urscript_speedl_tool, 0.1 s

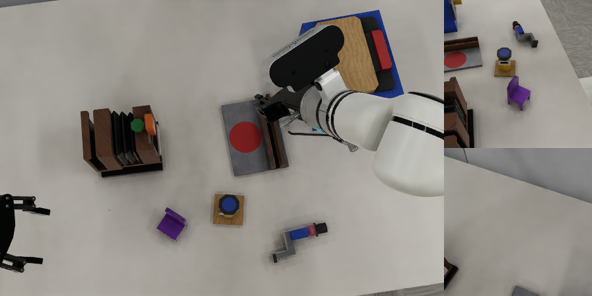R 78 764 288, -32 83 45, 81 0 59, 39. L -254 749 79, 61 79 -5, -7 -1 -100, 60. Camera 921, 0 97 26, 100 0 0

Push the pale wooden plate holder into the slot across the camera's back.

speedl(in_tool([0.067, 0.122, 0.007, -0.19, -0.01, 0.26]), a=5) # right
rq_move(87) # right
speedl(in_tool([0.000, 0.000, 0.000, 0.00, 0.00, 0.00]), a=5) # left
rq_move(0) # left
